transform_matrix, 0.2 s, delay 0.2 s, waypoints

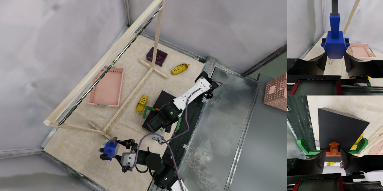R 167 39 140, -3 10 -99, 98 17 -1, 56. L 298 296 300, 96 27 -7, 28 -94 20, 62. Camera 206 209 1007, 14 -27 -95, -89 -46 0
right matrix: -0.172 0.985 -0.026 0.167 0.979 0.173 0.104 0.039 0.107 -0.008 -0.994 0.140; gripper: 0.056
left matrix: 0.011 0.281 0.960 0.298 0.215 -0.938 0.272 0.296 0.977 0.204 -0.070 0.300; gripper: 0.062

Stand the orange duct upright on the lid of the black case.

right matrix: -0.140 0.990 -0.005 0.168 0.988 0.140 0.066 0.038 0.066 0.004 -0.998 0.130
left matrix: 0.009 0.275 0.961 0.297 0.219 -0.939 0.266 0.297 0.976 0.208 -0.069 0.300; gripper: 0.022
